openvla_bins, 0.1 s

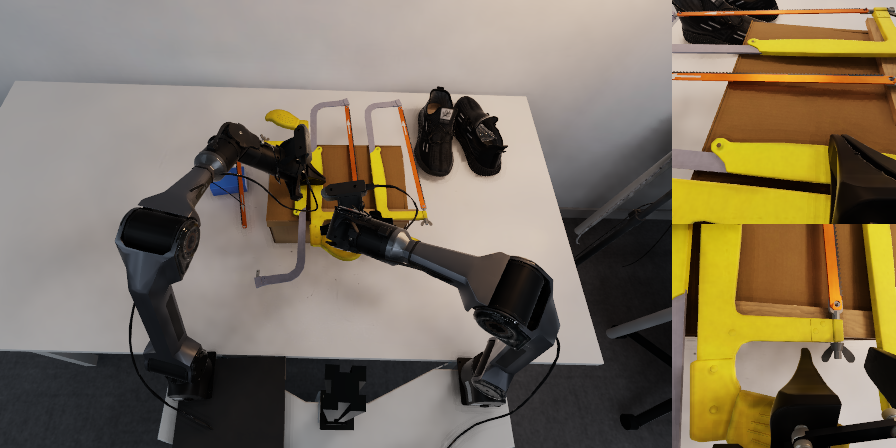R 51 3 837, 15 -2 99, 98 -11 -16, 49. L -37 -100 884, 73 24 64, 10 88 -46, 0. Camera 886, 2 -46 -89

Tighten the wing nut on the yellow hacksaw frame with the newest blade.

128 128 128 128 128 128 126 128 128 128 128 128 128 0
